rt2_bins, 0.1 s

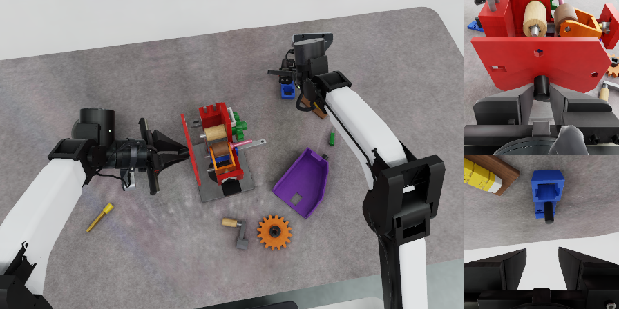R 645 -254 98, 74 -14 -66, 22 97 5, 38. L 434 64 139, 7 -87 -49, -100 -10 2, 18. Camera 162 1 748, 38 -6 -92, -16 -99 0

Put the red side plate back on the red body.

0 128 128 128 128 128 128 149 128 128 128 128 128 128 255
